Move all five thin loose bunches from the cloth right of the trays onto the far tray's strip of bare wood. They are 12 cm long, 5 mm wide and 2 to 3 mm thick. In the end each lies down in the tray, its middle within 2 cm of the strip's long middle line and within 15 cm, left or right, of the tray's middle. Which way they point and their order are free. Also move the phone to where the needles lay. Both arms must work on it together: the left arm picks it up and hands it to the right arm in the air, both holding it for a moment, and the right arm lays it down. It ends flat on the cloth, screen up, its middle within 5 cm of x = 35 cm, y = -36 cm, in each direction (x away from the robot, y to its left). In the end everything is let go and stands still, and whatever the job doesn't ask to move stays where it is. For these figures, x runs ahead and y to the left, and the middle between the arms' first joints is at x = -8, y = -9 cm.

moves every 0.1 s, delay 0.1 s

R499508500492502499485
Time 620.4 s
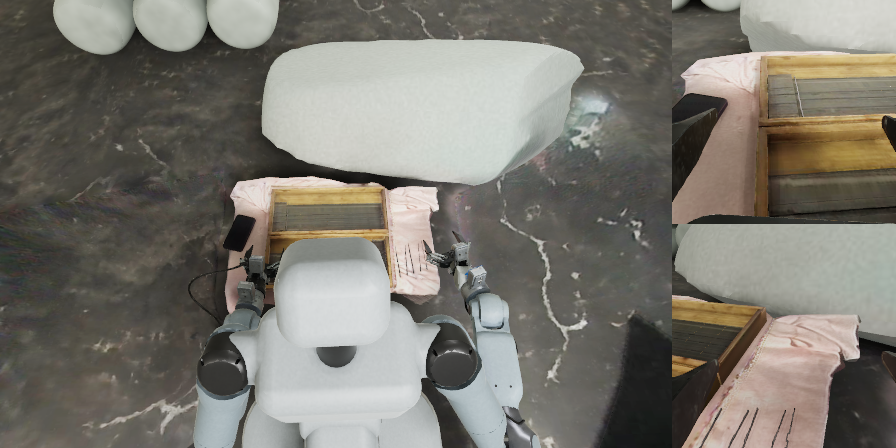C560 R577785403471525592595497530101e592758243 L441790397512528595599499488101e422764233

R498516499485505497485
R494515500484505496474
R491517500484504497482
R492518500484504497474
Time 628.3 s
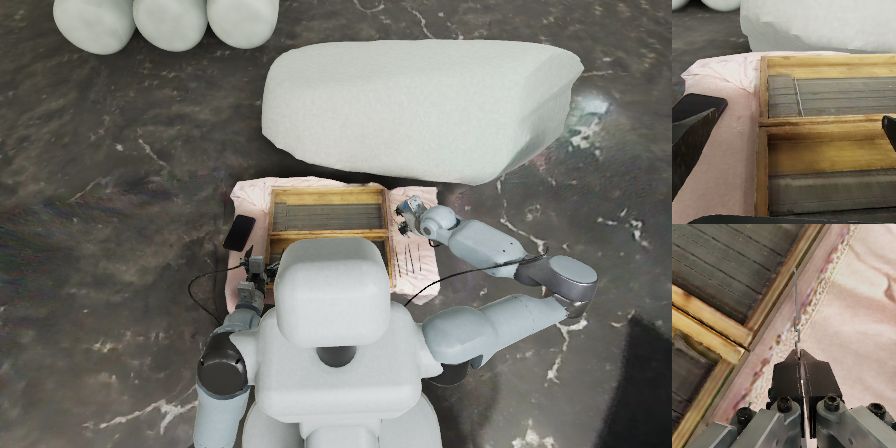C560 R549809425478586546581490558003e627717328 L441790397512528595599499488101e422764233

R484501521501488497497
R484502521501488498497
R484502522501488498497e485486527
R485502522502488498497e484483528
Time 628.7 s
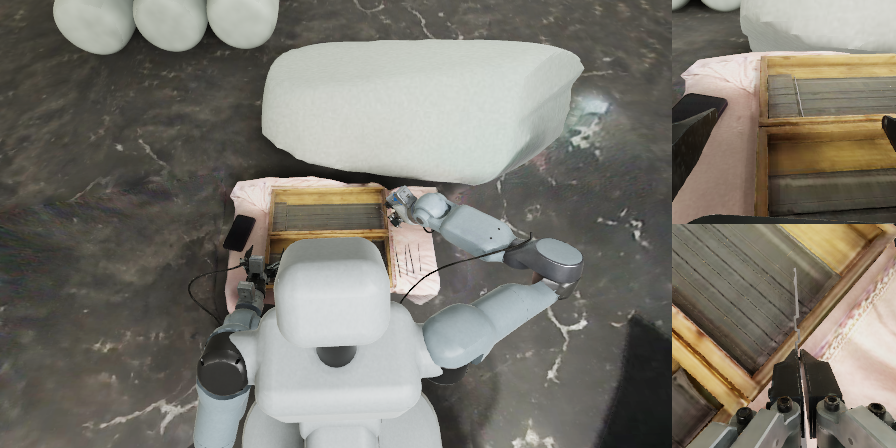C560 R541809433471586543568487572003e621714339 L441790397512528595599499488101e422764233

R485501523502487498497
R486502521502488498497
R485502522502489498497
R484503522502488498497e478490525
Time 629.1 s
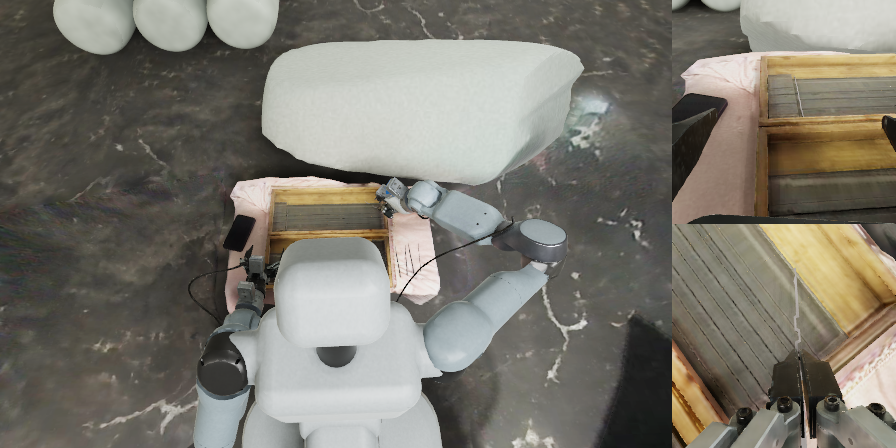C560 R532808442465585540553483583003e614710349 L441790397512528595599499488101e422764233

R484502523502488498497e476489525
R487502523502488498497
R487503523502489498497
R487504523502489498497
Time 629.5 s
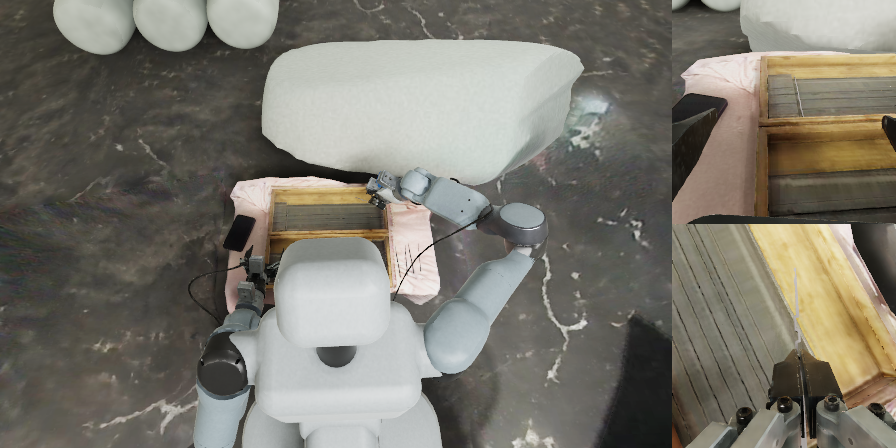C560 R523809450459584535537480591003e605707358 L441790397512528595599499488101e422764233

R485504523502488498497
R490508520501491498497
R494511518501494498497
R499516512
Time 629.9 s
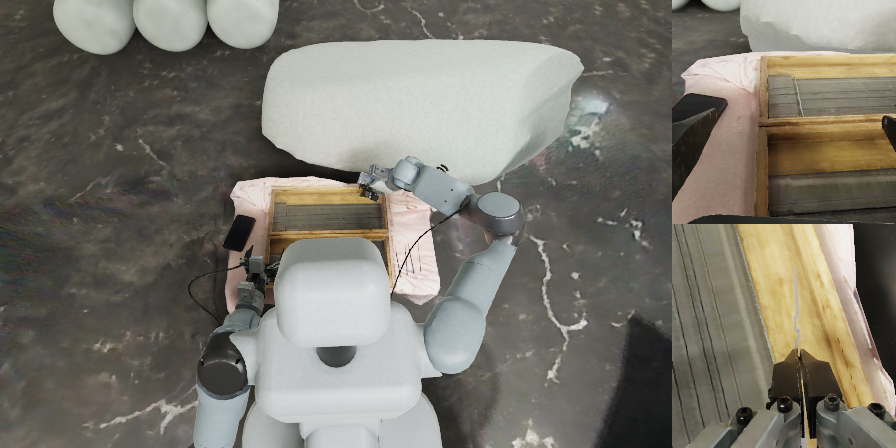C560 R516810458455584530521477595003e595708366 L441790397512528595599499488101e422764233

R500518508
R502518504
R502517503
R503511502500501499514
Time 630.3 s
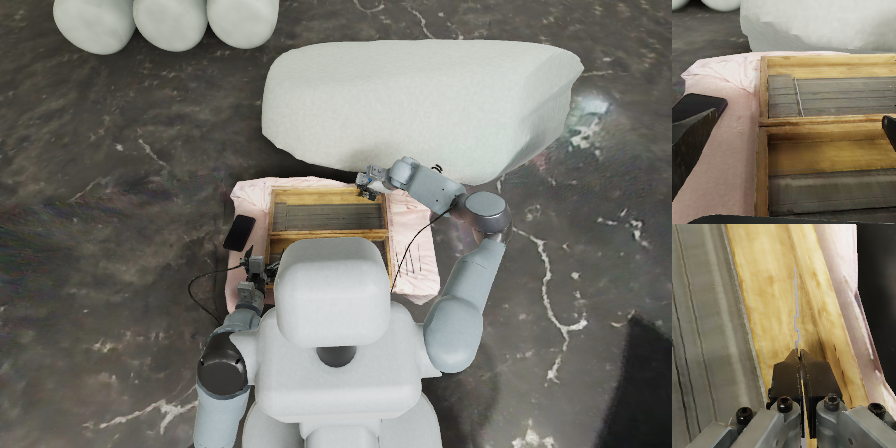C560 R515816461455584530520477595003e590711368 L441790397512528595599499488101e422764233

R503505501500501499506
R502501500
R501500499
R502493499
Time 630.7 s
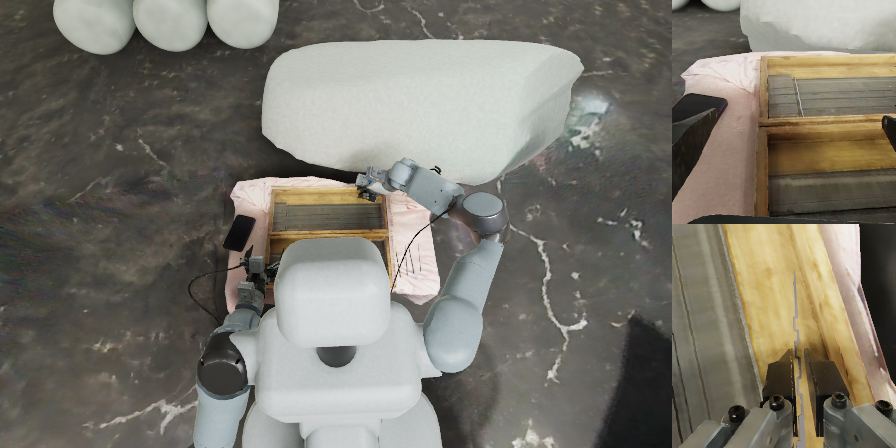C560 R515817461456585530521477595008e590712368 L441790397512528595599499488101e422764233

R504486499
R507471496500500500506
R508460491500500500506
R511451486500499501505e530480484
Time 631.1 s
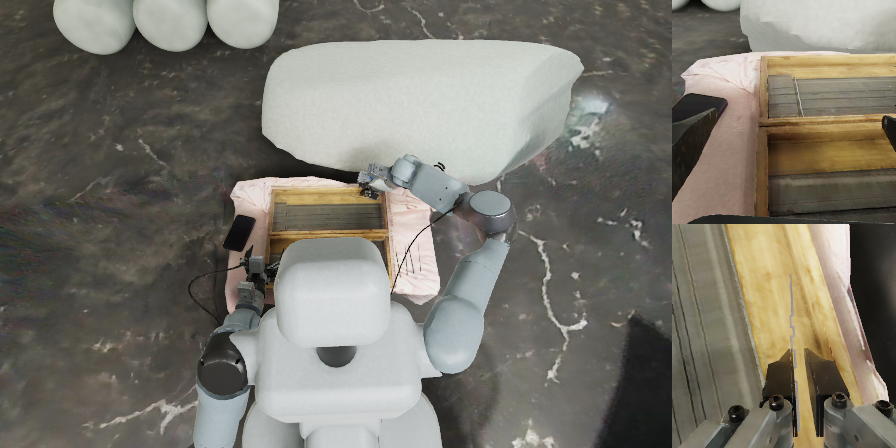C560 R517810460457585530521476595010e593708367 L441790397512528595599499488101e422764233

R511449481e532481480
R506469488
R498488495
R498501497
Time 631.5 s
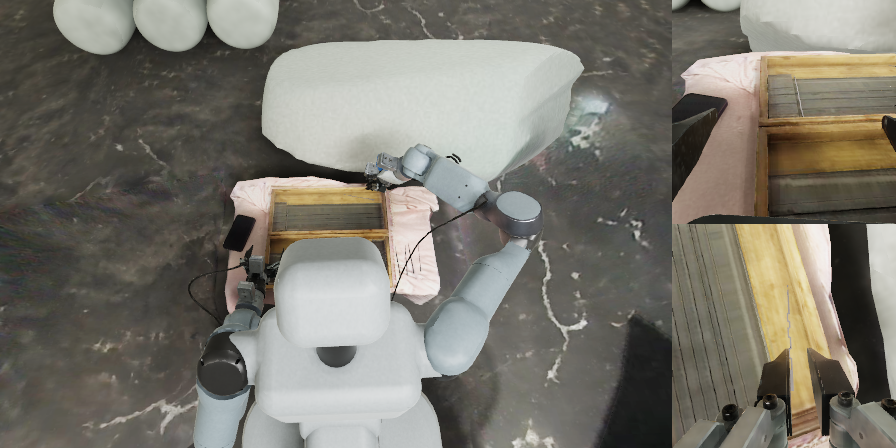C560 R521795456456584530520476595013e603702361 L441790397512528595599499488101e422764233

hold
hold
R499502498500501500500e501501499
R495503497500502503500e503505497
R490504495500504506500e507510494
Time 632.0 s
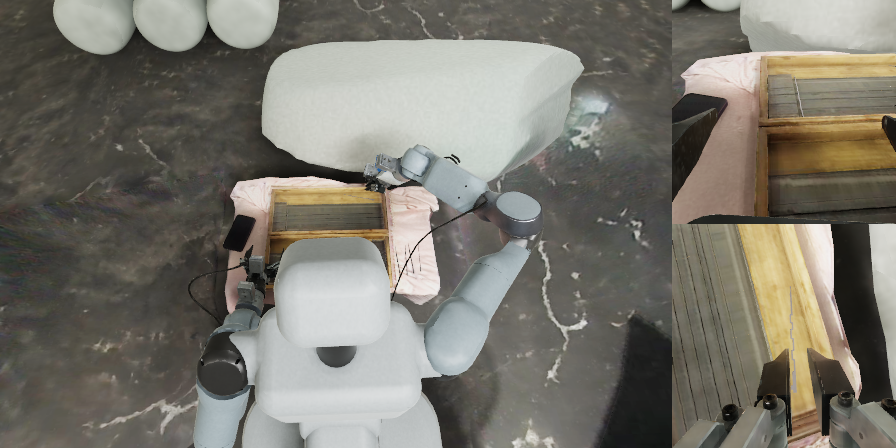C560 R520795455455584531521477595013e603702361 L441790397512528595599499488101e422764233

R488504494500507509500e510515491
R486504491500509512500e513518487
R487505490500512513500e516521484
R490505489499514514500e517523481
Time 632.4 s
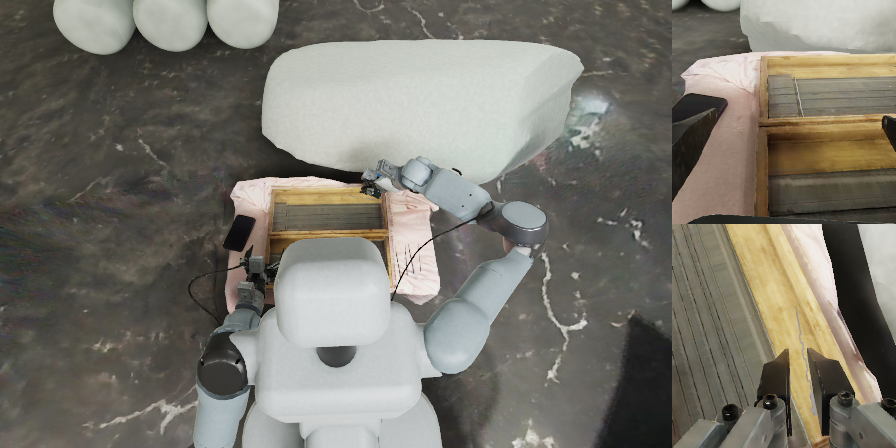C560 R516797453448577537535480591013e607708357 L441790397512528595599499488101e422764233

R494503487498516515500e518524477
R503502487498519514500e520524473
R511503486497521513500e521522470
R518505483496522511500e520520468
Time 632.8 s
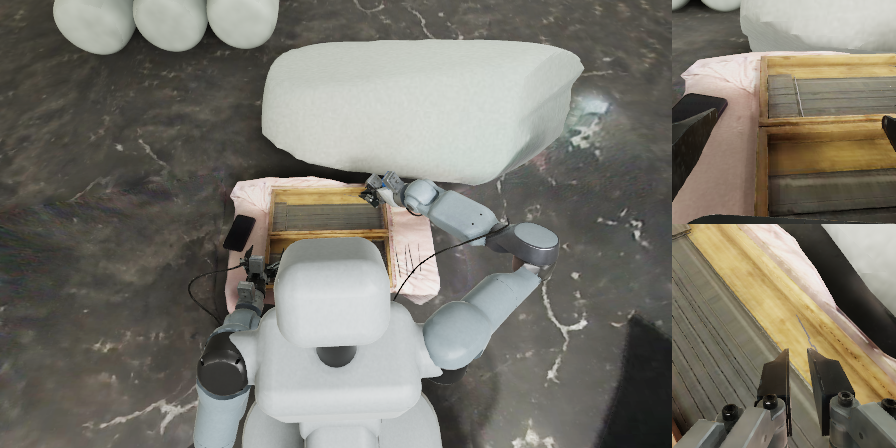C560 R517798450445567550561491579013e614717347 L441790397512528595599499488101e422764233

R527507480495523509500e520517465
R533508476493524507500e520514464
R538510471492524505500e519510463
R541510466492522502500e518506463
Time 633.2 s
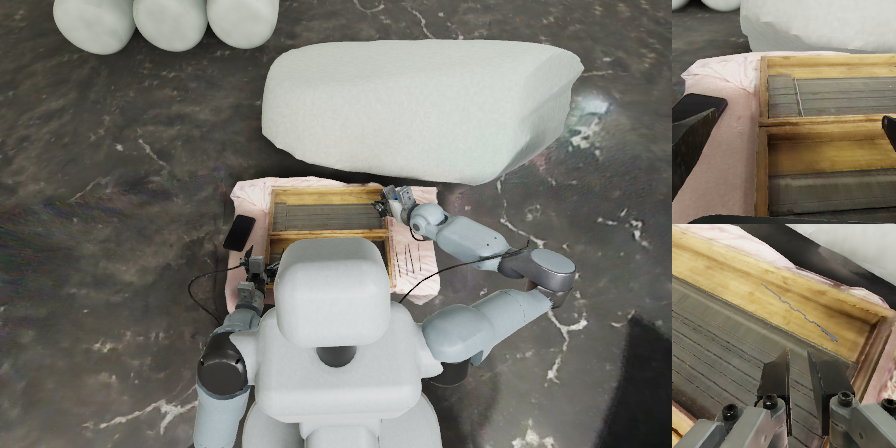C560 R530802442458566562585504553013e622724333 L441790397512528595599499488101e422764233

R543512461491521500500e516502464
R543511458490520499500e515498466
R541511455490518497500e513495469
R538509454490515496500e511493472
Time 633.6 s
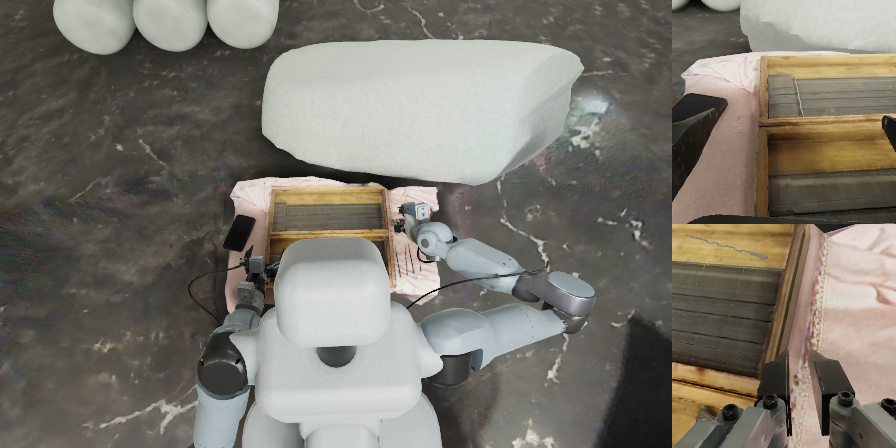C560 R549807426479575563597508523013e628724319 L441790397512528595599499488101e422764233

R533507454491513496500e510491475
R530504457492511495500e508491479
R524503461492508495500e506491483
R519501468493506496500e505493487
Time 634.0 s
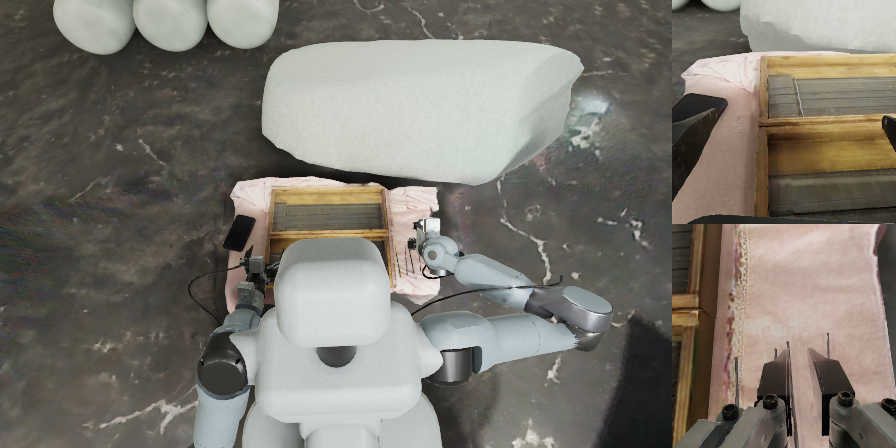C560 R563811407495584554600503503013e632721310 L441790397512528595599499488101e422764233

R514500477495505497500e503494491
R508500486498503498500e502496495
R503500495e501498498
R501500498
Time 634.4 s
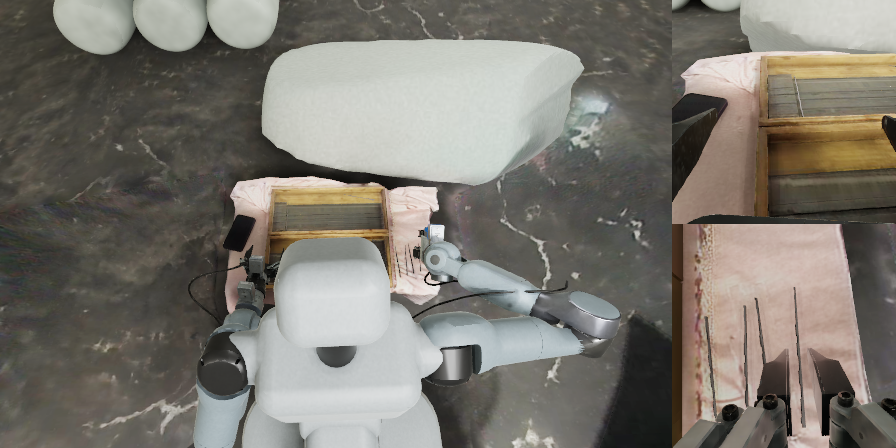C560 R568811399501587550600500498013e633719306 L441790397512528595599499488101e422764233

R501499500
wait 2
R501506500
R501512501500499500500
R500521500
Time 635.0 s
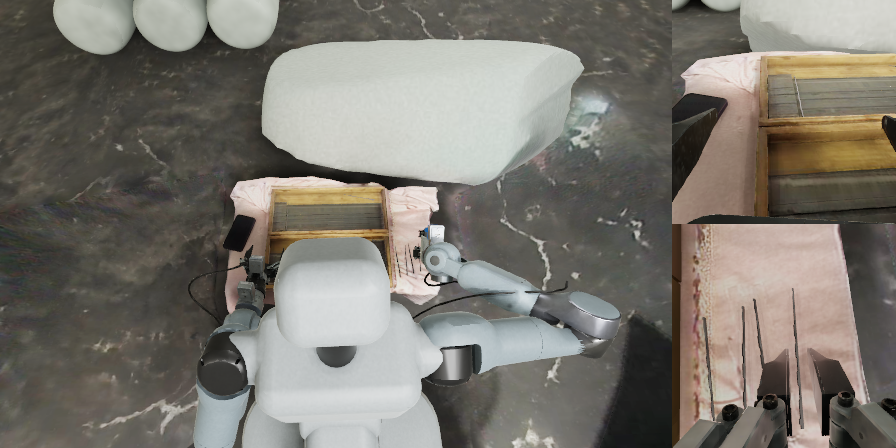C560 R568812400502586550600499498013e633719306 L441790397512528595599499488101e422764233

R502524500
R501522499
R501518500
R500515500
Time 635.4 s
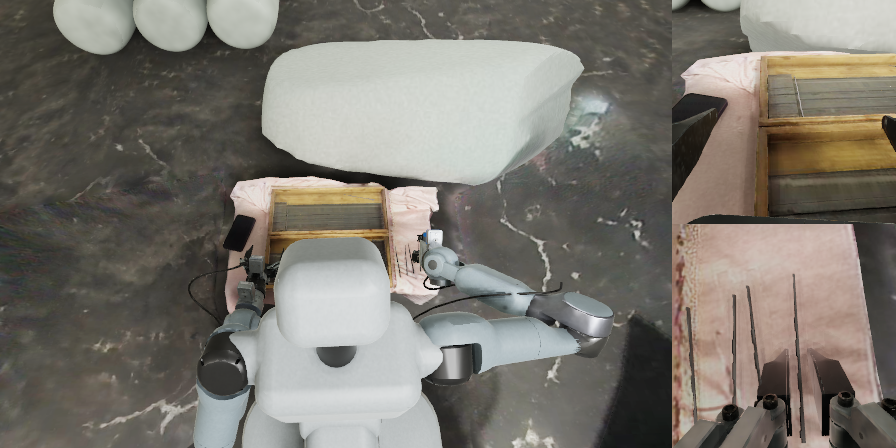C560 R568819400501587550600500498013e632723307 L441790397512528595599499488101e422764233

R500513499
R501508499499500500486
R500505499499500500486
R502504498499500499492
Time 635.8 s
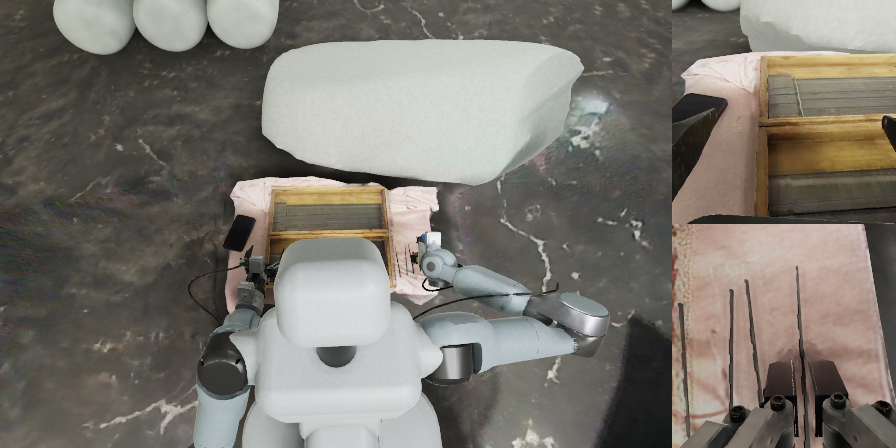C560 R568822400501586550600500499006e631724308 L441790397512528595599499488101e422764233

R502503498
R502496498
R502489498
R500472502
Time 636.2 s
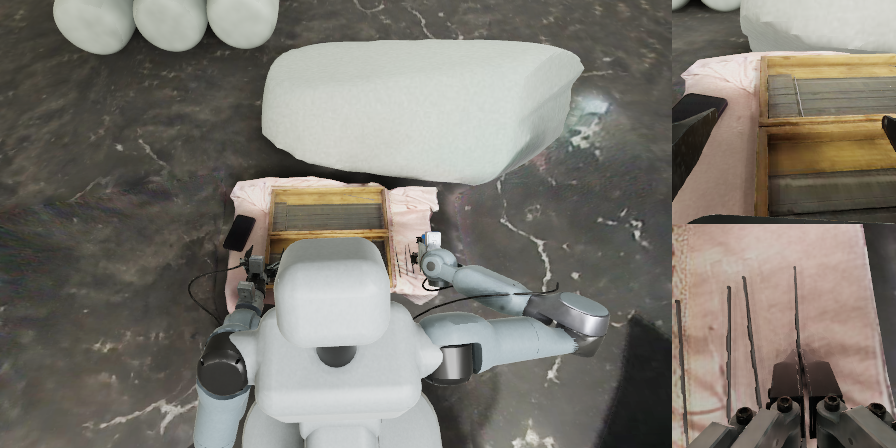C560 R568822399502587549600499499003e632724308 L441790397512528595599499488101e422764233

R497457507
R497468507
R497487504
hold
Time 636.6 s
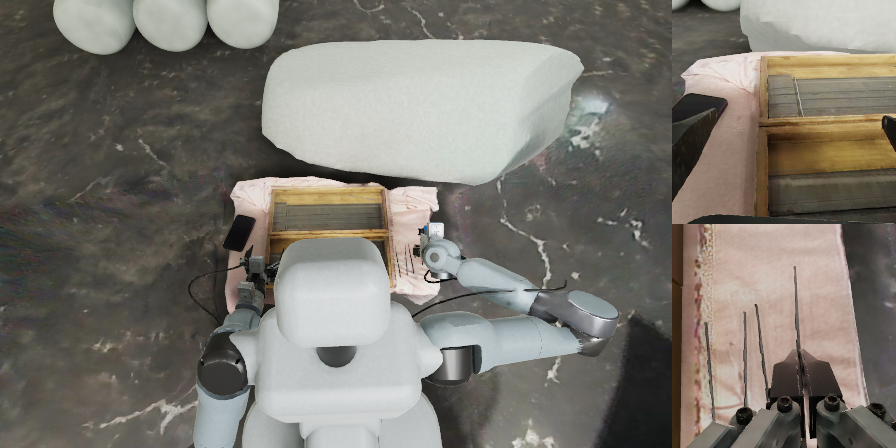C560 R568811401502587550600499499003e633720307 L441790397512528595599499488101e422764233

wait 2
R493500506500494499497
R486499513501488498497
R481499519501487499497
R480500520500487498497
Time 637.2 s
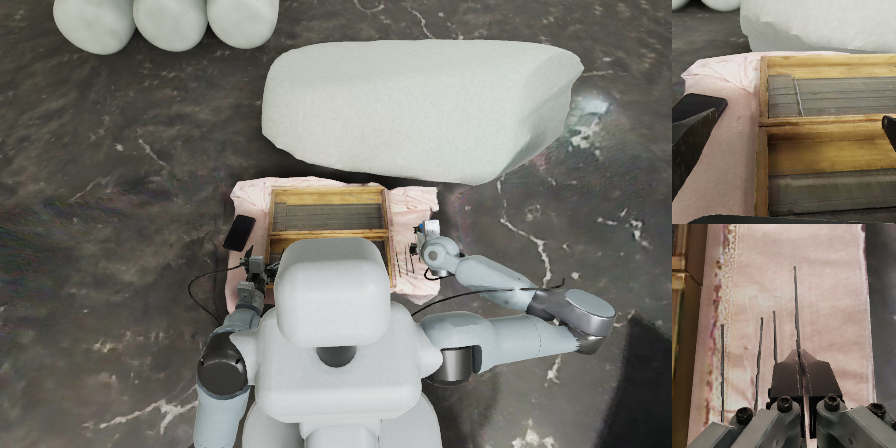C560 R564810404497587550599497510003e632722309 L441790397512528595599499488101e422764233

R480499522501487498497
R479499522501487498497e493502522
R480499522501487498497e493498525
R480499523501486497497
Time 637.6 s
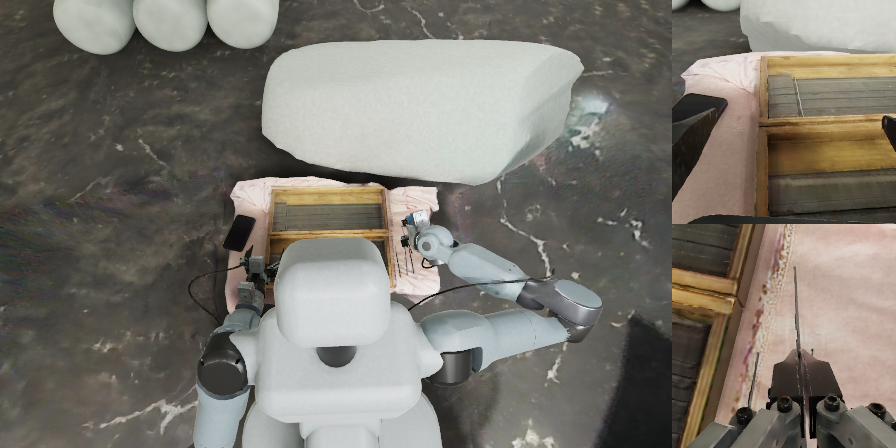C560 R555810412490586550595494529003e629725317 L441790397512528595599499488101e422764233

R481500522501487497497
R480500522501487498497
R481499522501487498497e491476534
R482499523501487497497e489477534
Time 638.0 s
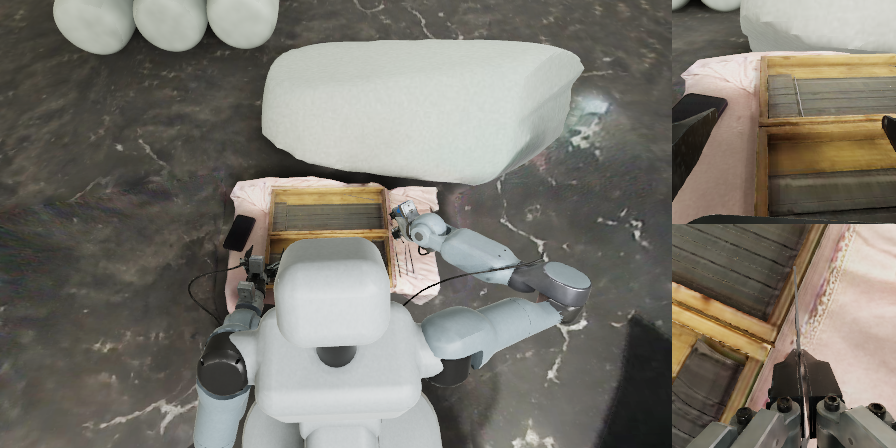C560 R545809421482586548587491548003e626722328 L441790397512528595599499488101e422764233

R482500523501487497497
R481500523501487497497
R481501522501487498497e484485528
R481500523502487498497
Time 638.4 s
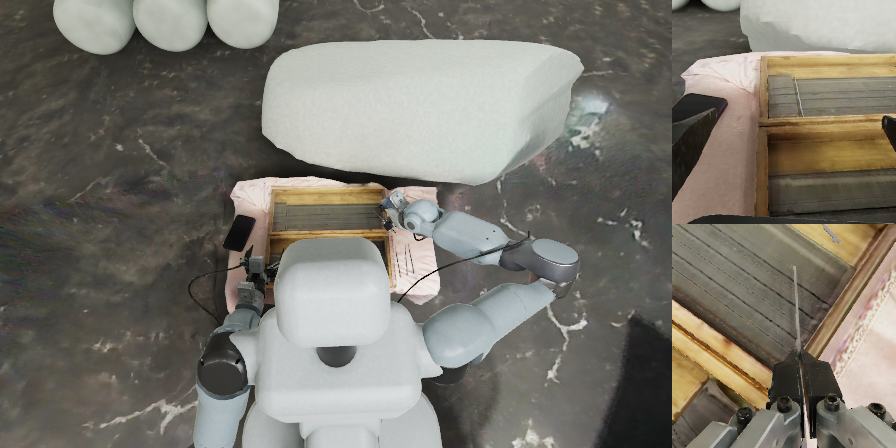C560 R536809430475586545576488564003e620716340 L441790397512528595599499488101e422764233

R483501523502487497497
R482501523502487498497
R481501523502487499497e479479527
R483501523502487498497e476476528
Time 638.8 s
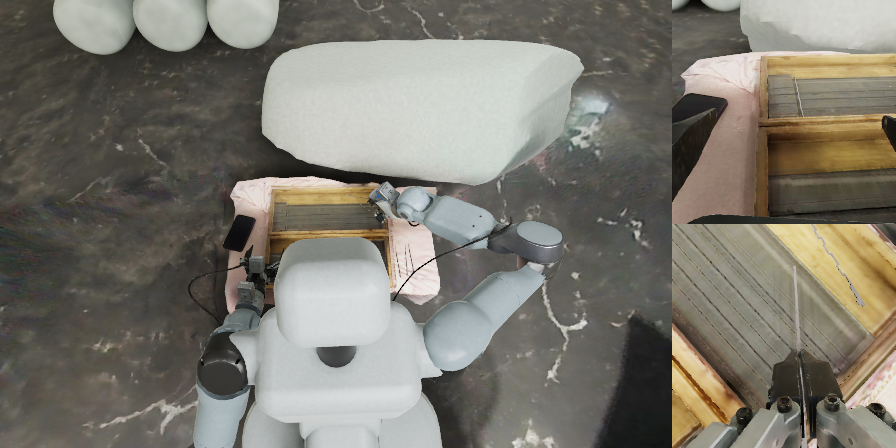C560 R527809438468585542561485578003e613712350 L441790397512528595599499488101e422764233

R484501524502487497497
R484502525502487498497
R483502524503487498497
R483501524503488498497e471489522
